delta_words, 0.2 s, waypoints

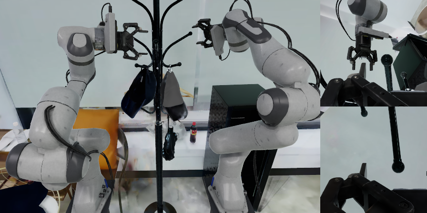R 185 181 1168, -77 20 61, -33 -94 -12, 88. L -55 170 905, 96 13 27, -4 94 -33, 87. Camera 1703, -1 47 88, 100 1 0

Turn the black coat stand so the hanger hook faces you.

R left 21 up 5 away 21 tipaway 1 L right 24 up 3 away 11 tipnear 1 ccw 1 tipright 1
